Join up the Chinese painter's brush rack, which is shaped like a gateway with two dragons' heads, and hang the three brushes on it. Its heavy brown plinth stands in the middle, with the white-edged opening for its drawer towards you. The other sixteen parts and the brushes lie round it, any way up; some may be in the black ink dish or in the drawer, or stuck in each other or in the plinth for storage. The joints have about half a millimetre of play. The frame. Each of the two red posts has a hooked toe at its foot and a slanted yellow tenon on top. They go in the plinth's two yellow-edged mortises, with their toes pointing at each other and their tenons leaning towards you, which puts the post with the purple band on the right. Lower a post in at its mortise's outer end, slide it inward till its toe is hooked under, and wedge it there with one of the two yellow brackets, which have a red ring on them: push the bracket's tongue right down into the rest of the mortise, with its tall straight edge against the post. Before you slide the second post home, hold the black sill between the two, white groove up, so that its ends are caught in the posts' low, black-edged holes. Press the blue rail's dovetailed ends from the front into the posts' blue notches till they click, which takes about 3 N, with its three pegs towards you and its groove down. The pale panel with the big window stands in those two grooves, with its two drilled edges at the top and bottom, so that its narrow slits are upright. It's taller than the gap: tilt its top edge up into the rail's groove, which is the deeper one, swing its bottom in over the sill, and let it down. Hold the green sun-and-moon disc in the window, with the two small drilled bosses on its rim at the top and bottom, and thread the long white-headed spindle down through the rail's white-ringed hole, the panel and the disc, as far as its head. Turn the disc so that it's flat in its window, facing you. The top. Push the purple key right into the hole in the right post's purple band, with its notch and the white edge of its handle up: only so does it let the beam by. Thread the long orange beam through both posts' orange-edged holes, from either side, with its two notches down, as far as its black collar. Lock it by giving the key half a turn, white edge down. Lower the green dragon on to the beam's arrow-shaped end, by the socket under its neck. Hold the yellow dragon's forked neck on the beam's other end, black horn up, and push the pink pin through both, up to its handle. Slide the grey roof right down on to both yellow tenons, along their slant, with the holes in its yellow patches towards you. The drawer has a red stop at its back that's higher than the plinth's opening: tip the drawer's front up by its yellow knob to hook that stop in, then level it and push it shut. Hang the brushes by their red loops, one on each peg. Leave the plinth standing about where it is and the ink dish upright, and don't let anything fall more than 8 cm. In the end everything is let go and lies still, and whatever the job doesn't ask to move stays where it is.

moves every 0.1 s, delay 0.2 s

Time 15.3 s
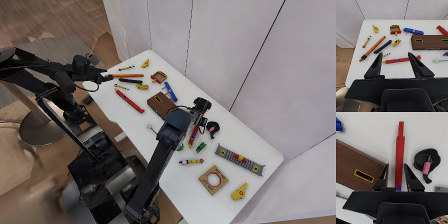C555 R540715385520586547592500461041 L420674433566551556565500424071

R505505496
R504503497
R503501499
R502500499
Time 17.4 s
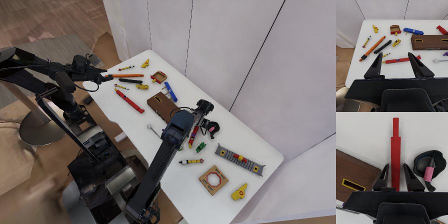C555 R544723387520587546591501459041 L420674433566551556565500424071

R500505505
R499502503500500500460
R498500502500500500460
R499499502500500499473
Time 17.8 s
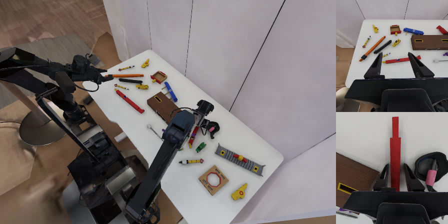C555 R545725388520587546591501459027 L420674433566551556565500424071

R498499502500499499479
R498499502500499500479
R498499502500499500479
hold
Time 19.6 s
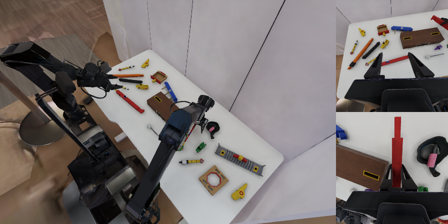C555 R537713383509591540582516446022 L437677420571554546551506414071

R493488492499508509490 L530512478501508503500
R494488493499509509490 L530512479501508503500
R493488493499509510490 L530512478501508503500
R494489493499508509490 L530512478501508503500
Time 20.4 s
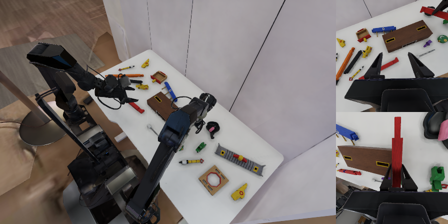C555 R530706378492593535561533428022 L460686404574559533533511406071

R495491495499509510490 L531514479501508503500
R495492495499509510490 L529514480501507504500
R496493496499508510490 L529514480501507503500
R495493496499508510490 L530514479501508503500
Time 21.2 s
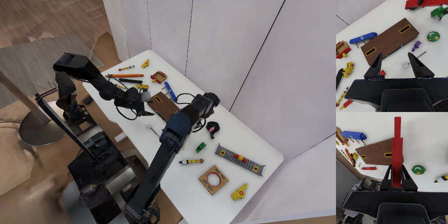C555 R524699375475590536533543416022 L482696390574564520513516402071

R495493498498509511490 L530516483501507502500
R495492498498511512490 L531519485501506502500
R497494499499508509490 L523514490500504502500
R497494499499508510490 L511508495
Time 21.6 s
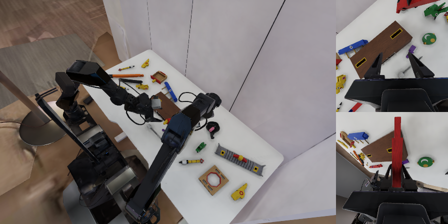C555 R521696375466586537515544412022 L494702384574566515504518402071

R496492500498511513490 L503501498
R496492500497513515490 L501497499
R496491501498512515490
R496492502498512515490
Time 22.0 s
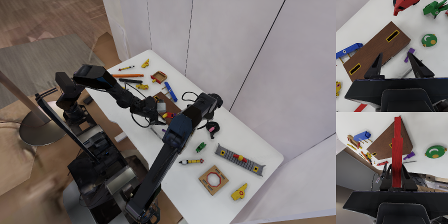C555 R519693376458581541495543410022 L497705382573567514503518402071

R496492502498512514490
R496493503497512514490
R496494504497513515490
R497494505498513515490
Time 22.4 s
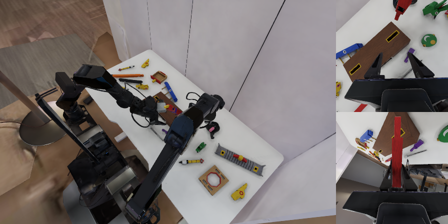C555 R516690377449573546472536411022 L497705382573567514502518402071

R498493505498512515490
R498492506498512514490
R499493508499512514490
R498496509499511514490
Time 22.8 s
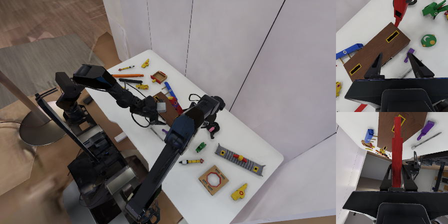C555 R514687380443563553450524417022 L497704382573567514502517402071

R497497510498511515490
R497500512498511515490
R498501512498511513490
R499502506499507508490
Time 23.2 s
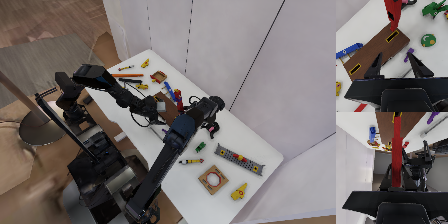C555 R514686385441552561433510427022 L497704382573567514502517402071

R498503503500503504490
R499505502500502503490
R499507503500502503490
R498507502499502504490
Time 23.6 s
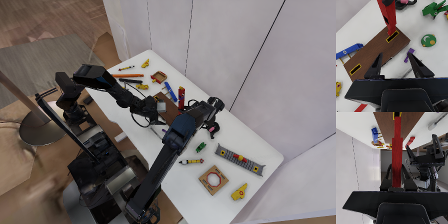C555 R514688387442549565427503432022 L497704382573567514502517402071

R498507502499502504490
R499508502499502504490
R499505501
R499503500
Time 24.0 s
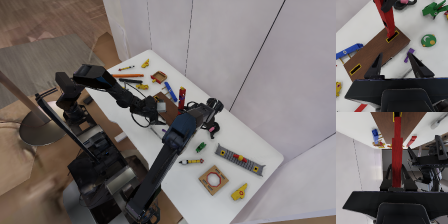C555 R514690388442546567425500434022 L497704382573567514502517402071

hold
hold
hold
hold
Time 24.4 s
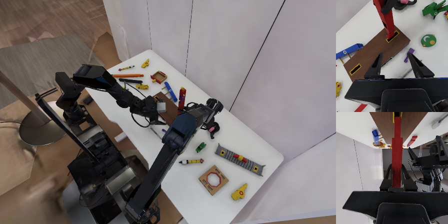C555 R514690388442546567424499434022 L497704382573567514502517402071

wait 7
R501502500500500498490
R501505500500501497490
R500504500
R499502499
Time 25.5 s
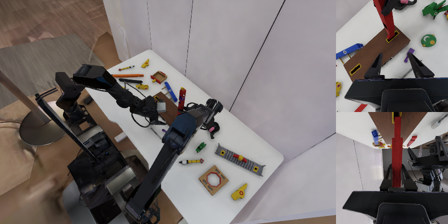C555 R514691389442547567424500435022 L497704382573567514502517402071

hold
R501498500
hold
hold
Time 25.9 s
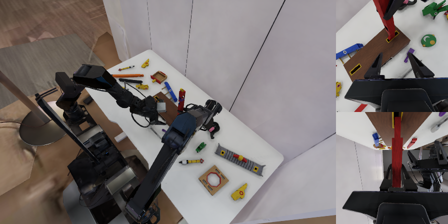C555 R514693388443547567424500435022 L497704382573567514502517402071

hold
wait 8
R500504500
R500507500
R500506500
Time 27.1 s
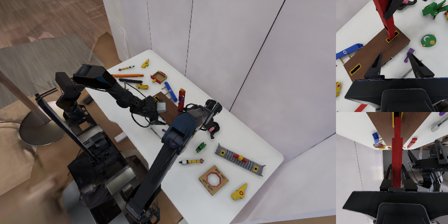C555 R514692388443547567424501435022 L497704382573567514502517402071

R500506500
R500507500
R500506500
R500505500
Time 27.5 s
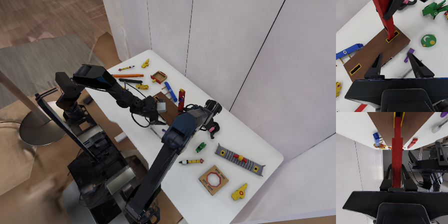C555 R514693389443547568424501435022 L497704382573567514502517402071

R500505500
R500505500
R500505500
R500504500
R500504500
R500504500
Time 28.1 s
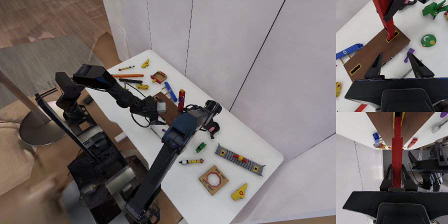C555 R514693389443547567424501435022 L497704382573567514502517402071

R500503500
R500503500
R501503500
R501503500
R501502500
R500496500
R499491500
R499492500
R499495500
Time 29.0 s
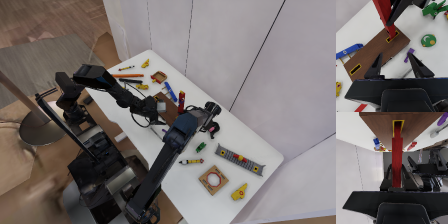C555 R514696388443548567424500435022 L497704382573567514502517402071

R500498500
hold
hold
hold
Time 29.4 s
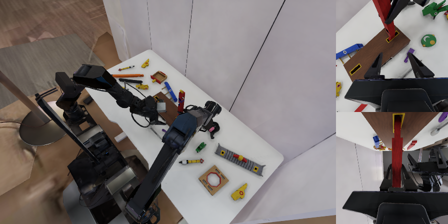C555 R514695388443548567424500435022 L497704382573567514502517402071

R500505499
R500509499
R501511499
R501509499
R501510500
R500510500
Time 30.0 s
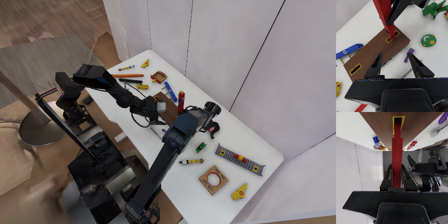C555 R514697388443547567424501435022 L497704382573567514502517402071

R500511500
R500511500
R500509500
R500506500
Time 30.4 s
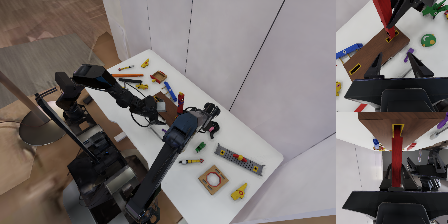C555 R514700388443547567424501435022 L497704382573567514502517402071

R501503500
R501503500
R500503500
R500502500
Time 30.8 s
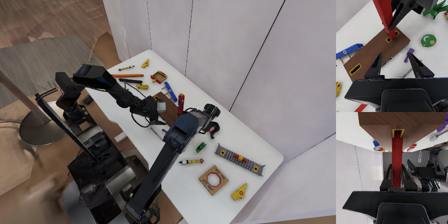C555 R514700388443547567424501435022 L497704382573567514502517402071

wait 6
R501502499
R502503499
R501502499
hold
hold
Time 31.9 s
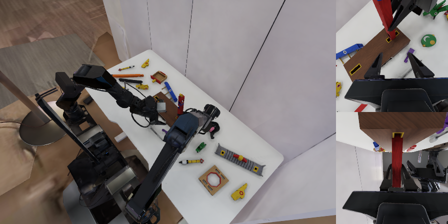C555 R514701388442547567424501434022 L497704382573567514502517402071

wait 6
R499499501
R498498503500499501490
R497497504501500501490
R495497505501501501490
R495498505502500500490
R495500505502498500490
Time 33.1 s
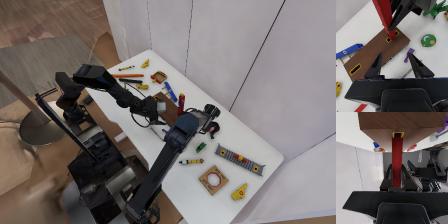C555 R514701389442546568424499436022 L497704382573567514502517402071

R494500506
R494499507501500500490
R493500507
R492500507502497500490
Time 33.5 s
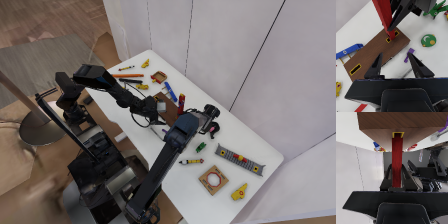C555 R514701389443546568423499436022 L497704382573567514502517402071

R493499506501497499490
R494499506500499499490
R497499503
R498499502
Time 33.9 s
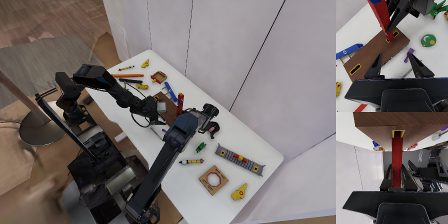C555 R512701391442546568424499435022 L497704382573567514502517402071

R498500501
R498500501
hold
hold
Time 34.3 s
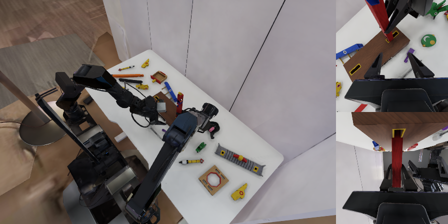C555 R512701391442546568424500435022 L497704382573567514502517402071

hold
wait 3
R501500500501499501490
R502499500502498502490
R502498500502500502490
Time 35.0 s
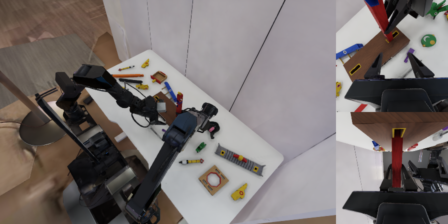C555 R512701391442546568424500435022 L497704382573567514502517402071

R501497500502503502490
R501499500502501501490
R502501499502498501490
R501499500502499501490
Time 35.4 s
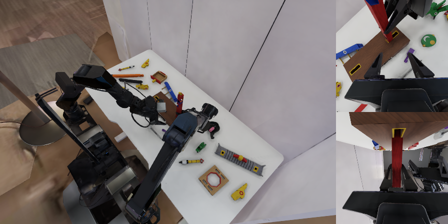C555 R512701391442544569423500436022 L497704382573567514502517402071

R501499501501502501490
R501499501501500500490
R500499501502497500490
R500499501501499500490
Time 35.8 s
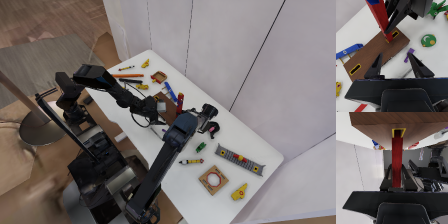C555 R512701391442543569423500436022 L497704382573567514502517402071

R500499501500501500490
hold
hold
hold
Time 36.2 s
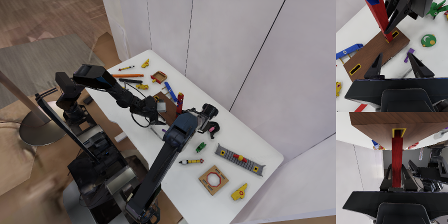C555 R512701391441543569424500435022 L497704382573567514502517402071

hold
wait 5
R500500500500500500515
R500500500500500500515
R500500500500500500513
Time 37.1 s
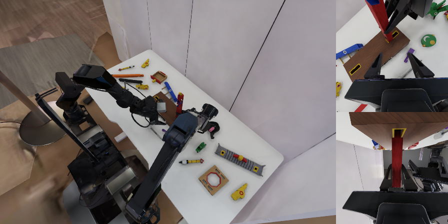C555 R512701391442543569424500435023 L497704382573567514502517402071

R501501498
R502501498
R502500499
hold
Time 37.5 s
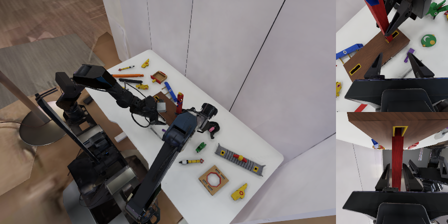C555 R511701392441543569424501435035 L497704382573567514502517402071

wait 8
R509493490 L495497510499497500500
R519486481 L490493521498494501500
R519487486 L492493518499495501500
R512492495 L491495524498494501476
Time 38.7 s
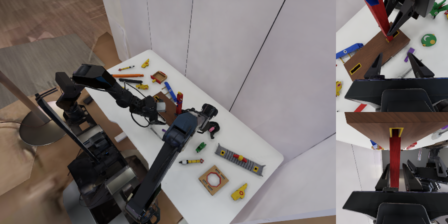C555 R513700388440543567425499434035 L495703384572567515504517401071

R503497500 L487499530497493501476
L485501536497491502486
L486499538497490502500
L485501536497491502500
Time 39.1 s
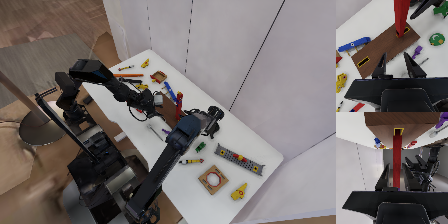C555 R517698386442543569423500436035 L491702395570569519513514402047

L485502536497491502500
L485503536497491502500
L485502536497491502500
L485502536497491502500
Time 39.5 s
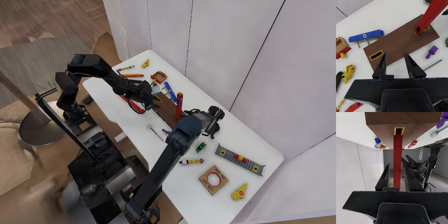C555 R517698386442543569424500435035 L486702408566571525524511404047

L486503536497491502500
L486504537497491502500
L485504536497491502500
L485503537497490502500
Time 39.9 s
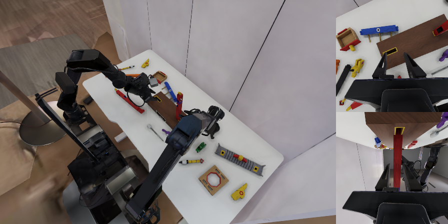C555 R517698386442543569424500435035 L481703422561574529535508407047

L486503537497490502500
L488503536497491501500
L488503536497491501500
L487504537497491501500
